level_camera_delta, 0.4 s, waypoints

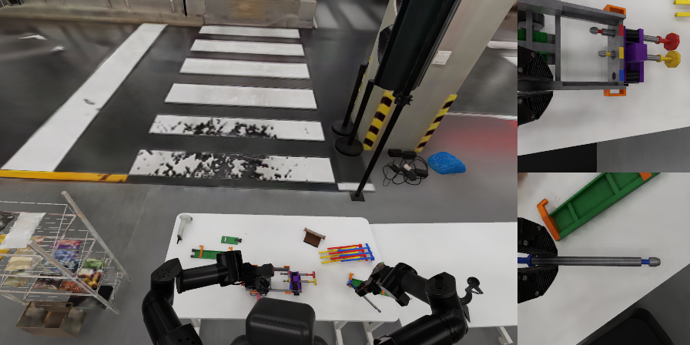R 535 1313 471, -24 97 10, -64 -8 -76, 11. L 78 1311 476, 51 86 -1, -2 0 -100, 12. Camera 1398, 2 72 69, 100 -3 0

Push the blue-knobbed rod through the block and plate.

R475488503500548520489 L500500500500500500488
